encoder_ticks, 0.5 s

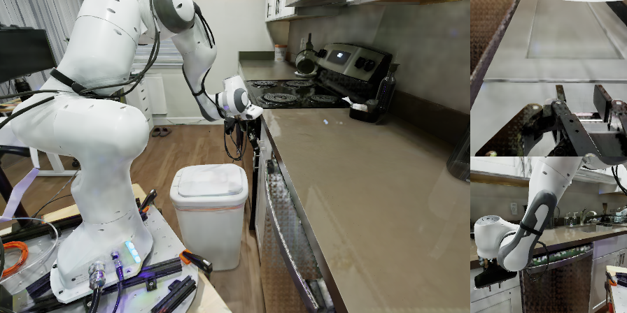R joints 38 40 -19 -109 -14 158 72, 647 183 -138, 27 -21 -94, 59 81 -1, 36. Camera -27 -492 350, 55 68 -49, 78 -63 0
2475,2502,1827,803,1892,3843,2870,36

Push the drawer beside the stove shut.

2537,2457,1801,745,1882,3843,2909,80
